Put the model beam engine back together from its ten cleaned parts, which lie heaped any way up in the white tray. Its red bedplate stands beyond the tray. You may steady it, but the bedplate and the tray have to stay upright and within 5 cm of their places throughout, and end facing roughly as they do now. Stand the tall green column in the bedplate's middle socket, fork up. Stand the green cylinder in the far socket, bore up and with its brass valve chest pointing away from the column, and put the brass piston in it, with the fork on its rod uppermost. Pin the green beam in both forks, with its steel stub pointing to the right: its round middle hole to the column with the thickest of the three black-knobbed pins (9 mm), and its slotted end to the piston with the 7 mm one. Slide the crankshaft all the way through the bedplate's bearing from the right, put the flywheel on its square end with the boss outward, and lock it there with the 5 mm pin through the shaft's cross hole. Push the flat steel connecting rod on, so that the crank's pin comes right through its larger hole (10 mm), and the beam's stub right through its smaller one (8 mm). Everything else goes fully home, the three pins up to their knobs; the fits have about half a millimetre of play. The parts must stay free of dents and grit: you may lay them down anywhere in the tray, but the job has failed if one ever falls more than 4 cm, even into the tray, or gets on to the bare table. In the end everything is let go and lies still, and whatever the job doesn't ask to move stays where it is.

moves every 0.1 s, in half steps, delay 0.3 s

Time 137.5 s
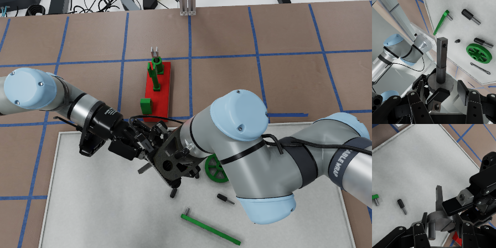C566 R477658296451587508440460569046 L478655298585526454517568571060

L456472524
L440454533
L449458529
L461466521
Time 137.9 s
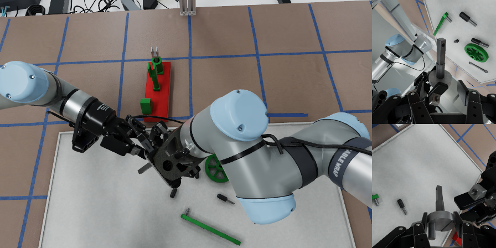C566 R477658296451587508440460569046 L473653300585526454517568571060

L477480512
L487488507
L494494505
L497496502
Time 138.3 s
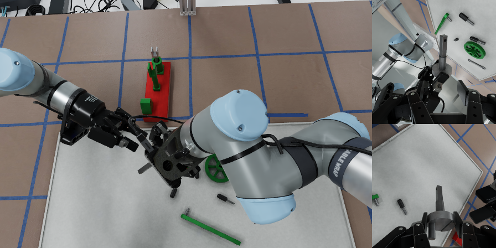C566 R477658296451587508440460569046 L468649303585526454517568571060

hold
hold
hold
hold
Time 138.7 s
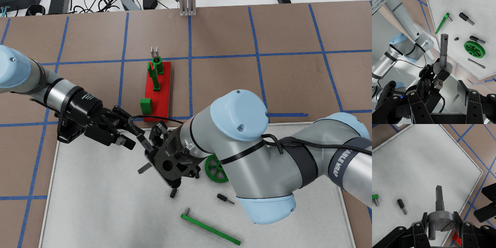C566 R477658296451587508440460569046 L467649303585526454517568571060

R499508513494504502490
R495526548478518511490
R495554600458536523490
R501582659435556537490
R518606709415572549490
R521588677430560540490
R543596696423566548490
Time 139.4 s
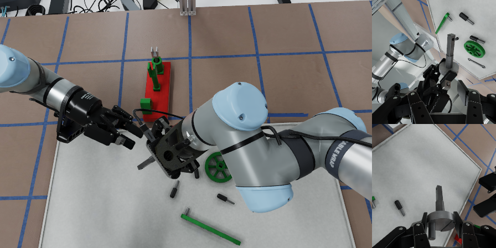C566 R477664306445584501452468582046 L467649303585526454517568571060

R564598698423568551490
R577596696426566551490
R575582665437556543490
R559556616458540530490
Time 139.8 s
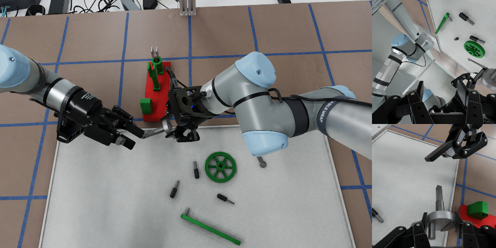C566 R480674327431572494478488597046 L467649303585526454517568571060

R539534571474524519490
R521518536485512511490
R511508519494506505490
R504504509
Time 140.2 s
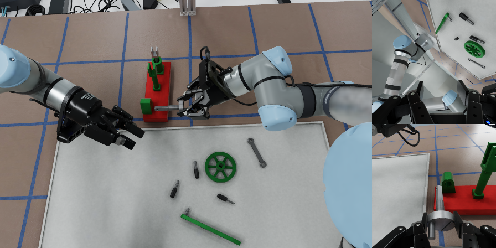C566 R488684346419558495501511599046 L467649303585526454517568571060

R502502506
hold
hold
hold
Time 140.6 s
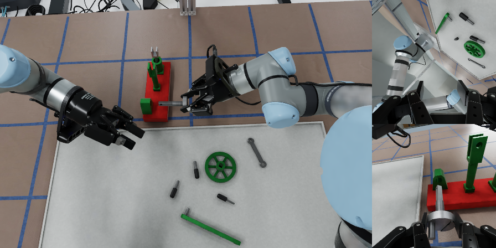C566 R489684347418556495503513599046 L467649303585526454517568571060

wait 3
L498490511497498500500
L498480521494496502500
L496456545488492504500
L492436565481488508500
L492444557517498490500
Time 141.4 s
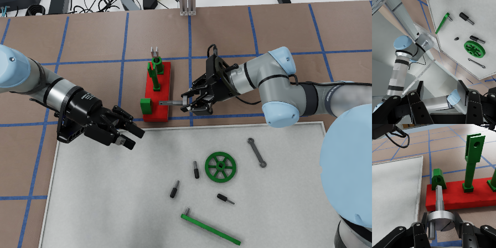C566 R489685348418556495503513599046 L467648304585526454517568571060

L494458544553510471500
L496476525589524453500
L498488514613532441500
L497496507626536436500
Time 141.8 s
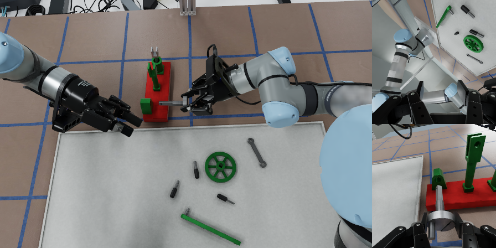C566 R489684348418556495503513599046 L466641311586526456518565574060

L498498504631538432500
L500500503634540433500
L500500503636540432500
L501502502636540432500
